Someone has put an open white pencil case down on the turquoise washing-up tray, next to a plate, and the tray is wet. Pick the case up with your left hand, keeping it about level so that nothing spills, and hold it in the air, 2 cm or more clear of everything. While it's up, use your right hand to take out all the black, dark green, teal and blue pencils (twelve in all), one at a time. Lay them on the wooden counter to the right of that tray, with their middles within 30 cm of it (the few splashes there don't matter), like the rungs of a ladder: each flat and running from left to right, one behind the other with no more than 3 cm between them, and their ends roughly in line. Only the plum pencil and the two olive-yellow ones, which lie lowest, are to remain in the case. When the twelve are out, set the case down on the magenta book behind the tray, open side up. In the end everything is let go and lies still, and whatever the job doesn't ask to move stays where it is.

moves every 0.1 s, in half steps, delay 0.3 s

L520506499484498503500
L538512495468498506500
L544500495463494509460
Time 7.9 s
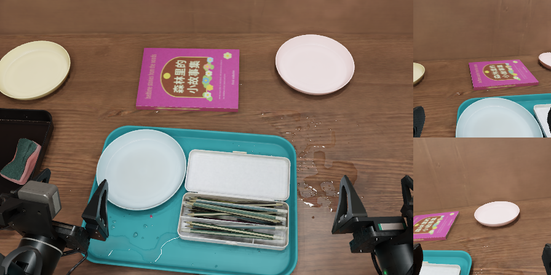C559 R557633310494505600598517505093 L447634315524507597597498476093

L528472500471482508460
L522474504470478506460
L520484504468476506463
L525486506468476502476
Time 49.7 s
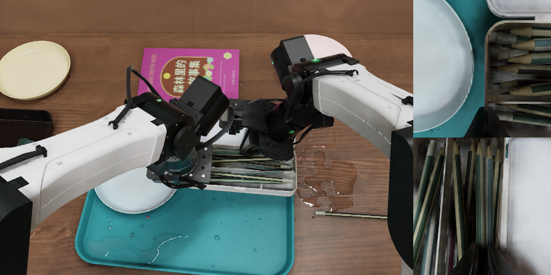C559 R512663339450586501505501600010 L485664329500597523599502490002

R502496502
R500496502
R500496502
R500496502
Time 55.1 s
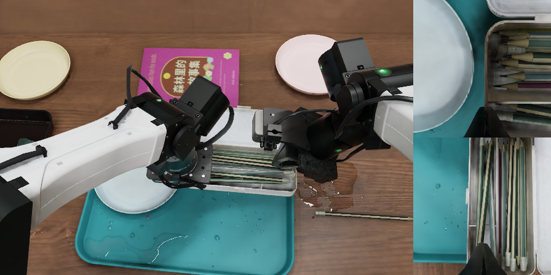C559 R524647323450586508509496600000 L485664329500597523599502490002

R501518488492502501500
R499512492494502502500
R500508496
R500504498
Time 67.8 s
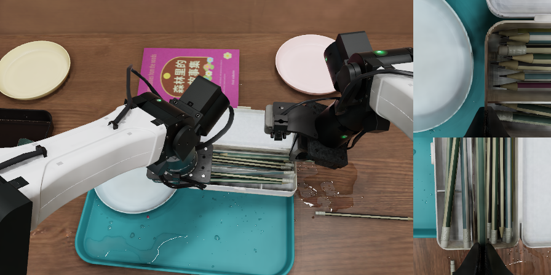C559 R534654330463593504512500599005 L486664329500597523599502490002

R500484474499498508500
R500484474499500508500
R498486474501500508500
R496490478501500508500
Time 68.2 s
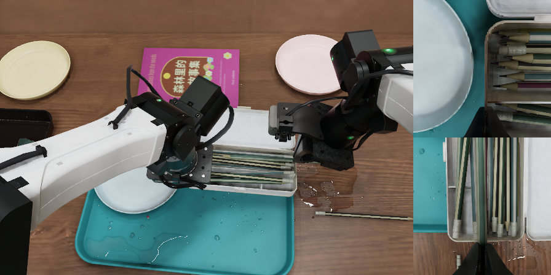C559 R535652328462593503511501599005 L486664329500597523599502490002

R495494480499500508500
R495496482499500508500
R495496482499500508500
R495496482499500508500
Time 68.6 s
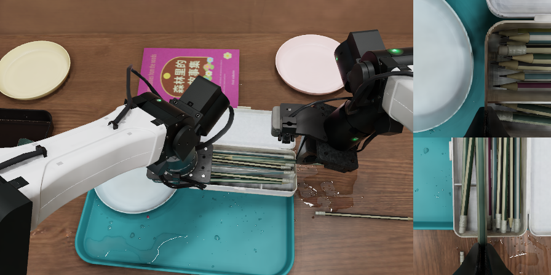C559 R535650327462593503511501599005 L486664329500597523599502490002

R495494488499500508500
R496494494
R498498496
hold
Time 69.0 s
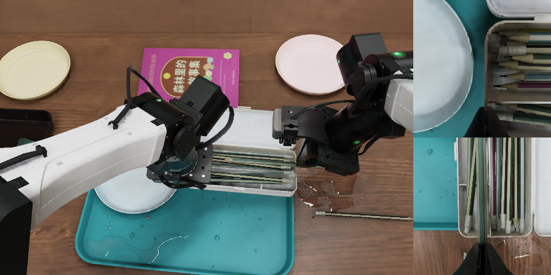C559 R535650325461592503511502599005 L486664329500597523599502490002

hold
hold
hold
R530502496
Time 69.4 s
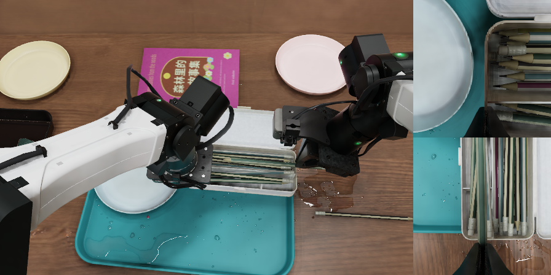C559 R535650325459591503511502599005 L486664329500597523599502490002

R560502492500500498500
R576502492
R578502492504494496500
R580504492506492496500
R578504492506490496500
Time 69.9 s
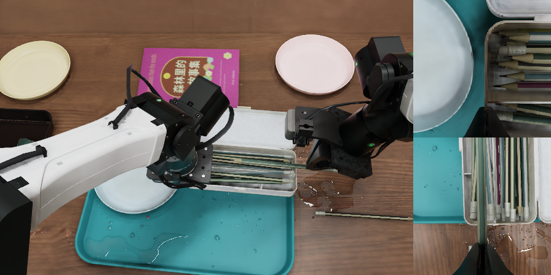C559 R541650323459591502514504599005 L486664329500597523599502490002

R582506492506490496500
R584508492504490494500
R582510496504490494500
R584520500504490494500
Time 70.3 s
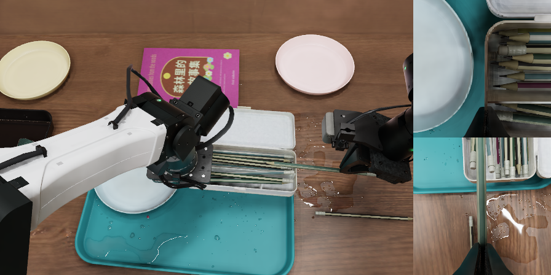C559 R554650321458591503514504599005 L486664329500597523599502490002

R587528504503490492500
R584532502501492492500
R568550503501490492500
R556568504501490492500
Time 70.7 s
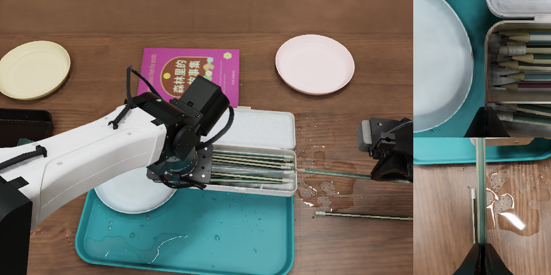C559 R567651318458591504514503599005 L486664329500597523599502490002

R546576503499492492500
R529592492494494494500
R519594493494494494500
R511588491492496495500
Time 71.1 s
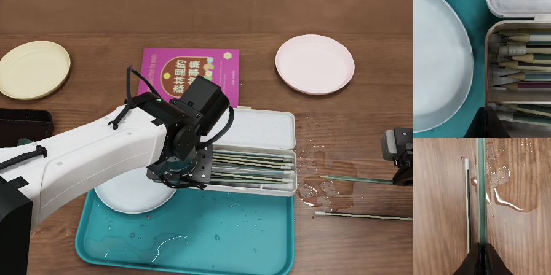C559 R576656318460591506513500599005 L486664329500597523599502490002

R509570491492498497500
R508560493492498497500
R508554495494498496500
R508552493494498496500
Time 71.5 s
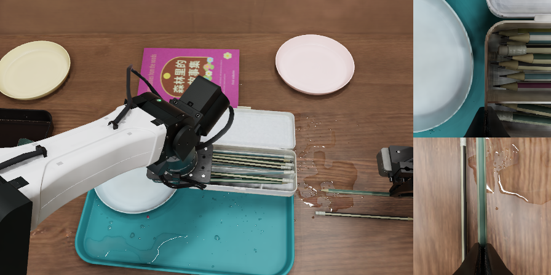C559 R579670318461592505511499599005 L486664329500597523599502490002

R506548494494498496500
R506544494492498497500
R506538494492500497500
R506536494494500496500
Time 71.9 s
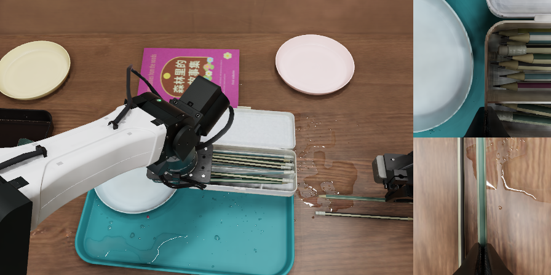C559 R579675318461592505510499599005 L486664329500597523599502490002

R506536494494500496500
R506538494494500498500
R506536494492500499500
R506530494492500499500
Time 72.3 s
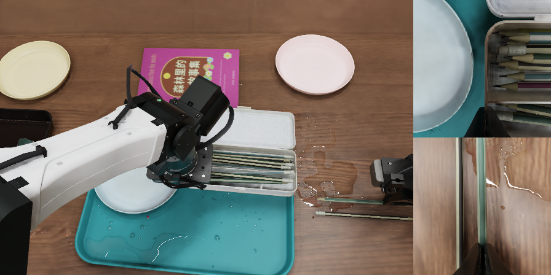C559 R579678318461592505510499599005 L486664329500597523599502490002

R506524496494498496500
R506522498496498496500
R506522498496498496500
R506522496494500496500
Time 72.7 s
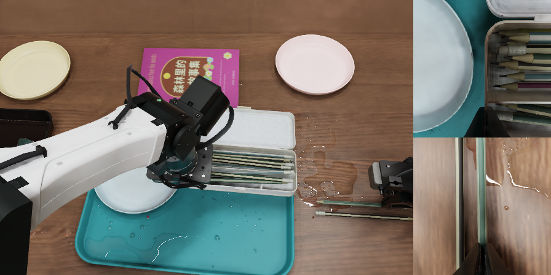C559 R579680317461592504510500599005 L486664329500597523599502490002

R504516494494500498500
R504510498
R502504500
hold
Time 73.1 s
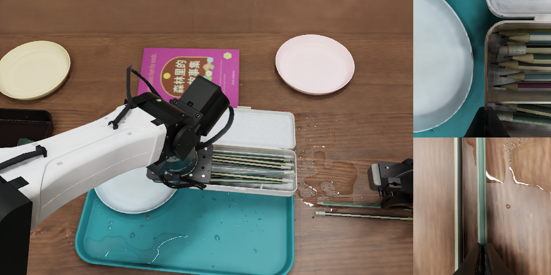C559 R580682317461592503510501599005 L486664329500597523599502490002

hold
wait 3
R502502502500500498514
R502502502500500498512
R500500500500500500506
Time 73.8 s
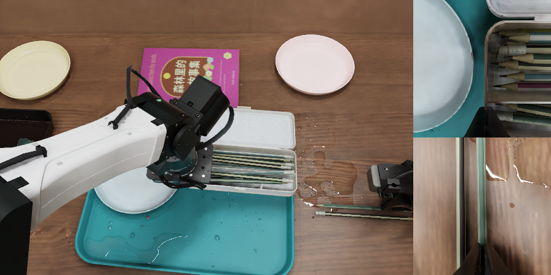C559 R580683317461592502510502599005 L486664329500597523599502490002

hold
hold
hold
R502484506506500498500
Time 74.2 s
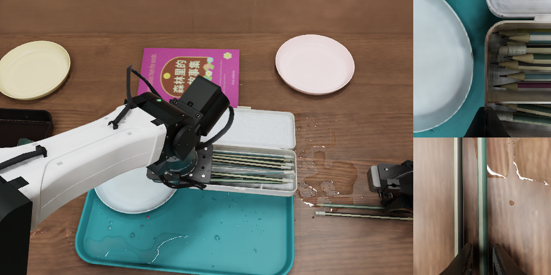C559 R580683317462593502510502599017 L486664329500597523599502490002

R505472512510500495500
R510446521519500491500
R514420531527500486500
R502384530522500494509
R488362521510500503509
R452366532507502510505
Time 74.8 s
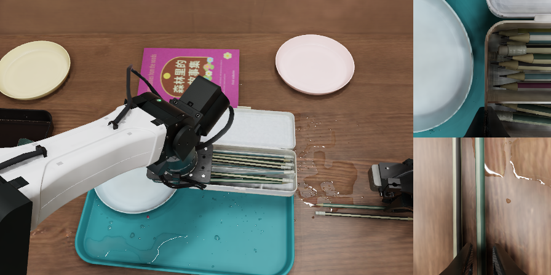C559 R581682317463593503510501600017 L486664329500597523599502490002

R423376548511504511500
R401404547509504515500
R401426541505506518500
R404438535503508518500
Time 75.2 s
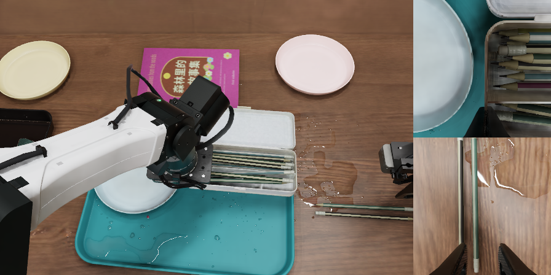C559 R579665320464593506509497600026 L486664329500597523599502490002

R430448525505508514500
R428450525505508514495
R420450528505508516495
R404448533505506518495
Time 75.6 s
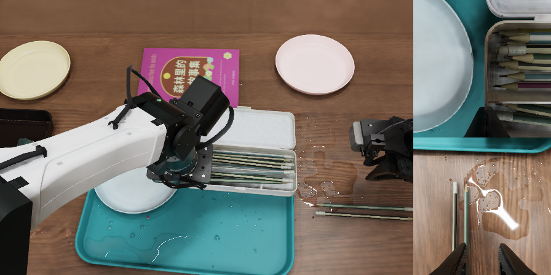C559 R566658324460592504508499600026 L486664329500597523599502490002

R426452528507506516495
R426456530505508516495
R418460532505508516495
R402460533503506518495
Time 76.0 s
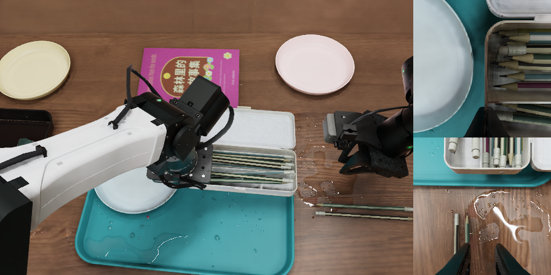C559 R553656326456590502509503600019 L486664329500597523599502490002

R424464526503506516495
R424470524499506516500
R418476526499506518500
R400480528497506520500
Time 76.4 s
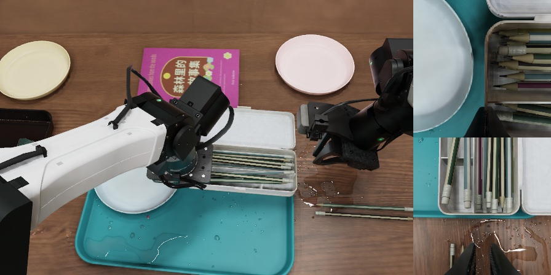C559 R542654330452588502510503599012 L486664329500597523599502490002

R421476520497506518500
R423482518497506514500
R423488522501504512500
R419492520501502510500
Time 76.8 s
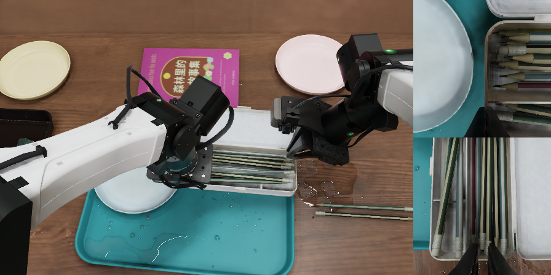C559 R531655332449586502511504599009 L486664329500597523599502490002

R429492513499504508500
R449484514501504508500
R461488513501504508500
R467492512503504508500
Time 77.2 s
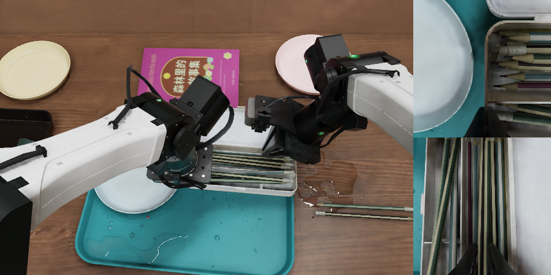C559 R522657334447585502511505599009 L486664329500597523599502490002

R467496511502502506500
R468496502
R474500498
R478502498
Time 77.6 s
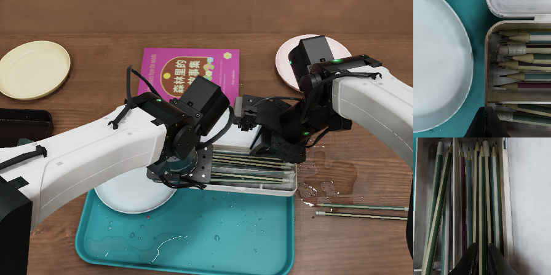C559 R516659336446584503513504599009 L486664329500597523599502490002

R480506497
R480510496
R483508491
R487504487
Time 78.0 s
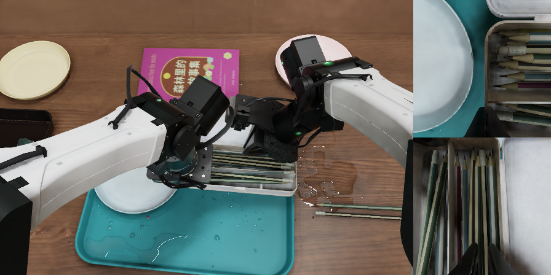C559 R514660338446584504513503599009 L486664329500597523599502490002

R489498489
R489496491
R489496491
R489496491
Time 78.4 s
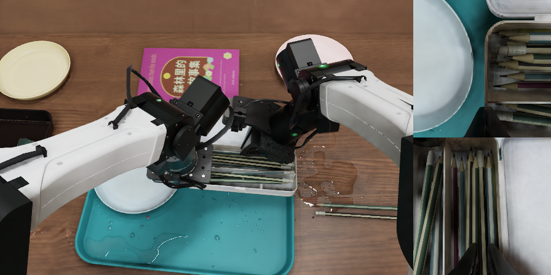C559 R513661338446584504514504599009 L486664329500597523599502490002

R491496491
R494494494
R494494496
R496492498
R496492498
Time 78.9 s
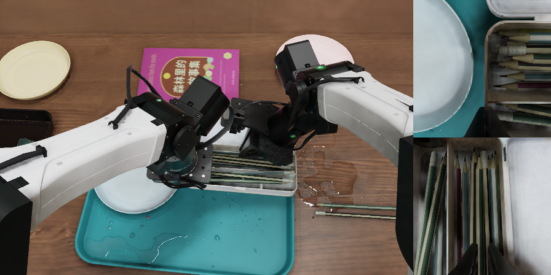C559 R512662337446584503514505599009 L486664329500597523599502490002

R498494498
R498494500
R500494500
R500496500
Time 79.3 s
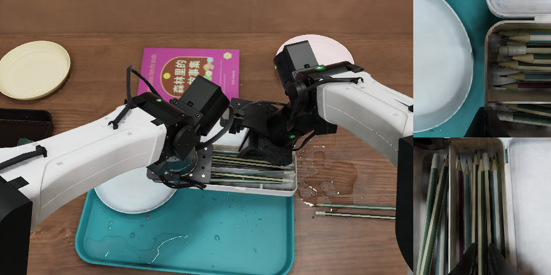C559 R511662337445584503513505599009 L486664329500597523599502490002

R500496500
R500496500
R500496500
R500496500
R500496500
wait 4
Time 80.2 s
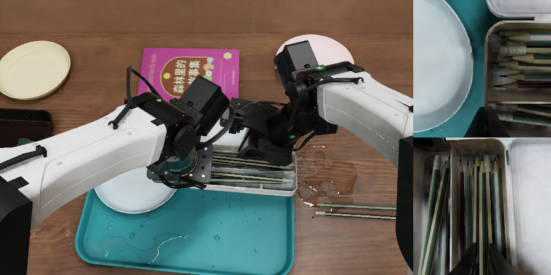C559 R511661337445583503513505599009 L486664329500597523599502490002

hold
R500506500
R500510502498500500500
R500514502
R500518502496500498500
R500522502
R500524500494500498500
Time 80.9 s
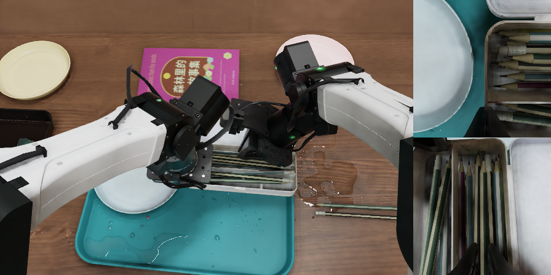C559 R511661336445583503513505599009 L486664329500597523599502490002

R500524500494500498500
R500524500494500498500
R500524500494500498500
R500524500494500498500
R500520502
R500510502
R500502504
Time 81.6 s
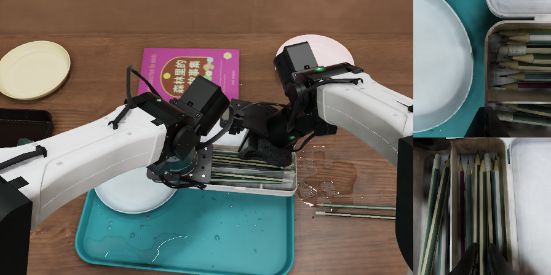C559 R511662336445584502513506599009 L486664329500597523599502490002

R500500504
R500500504
R500500504
hold
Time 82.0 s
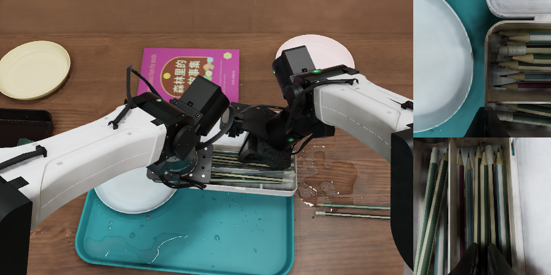C559 R511664336445584500513508599009 L485664329500597523599502490002

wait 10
R500498502500500500495
R500498504502500500495
hold
hold
hold
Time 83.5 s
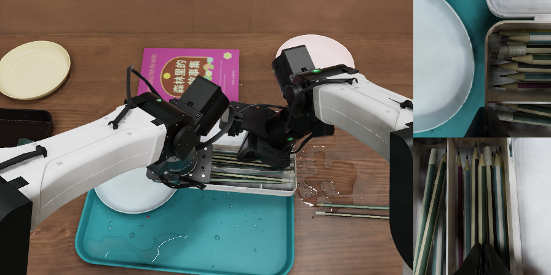C559 R511664337445584501513508599004 L485664329500597524599502490002

R500500500500500500508
hold
hold
R500498500
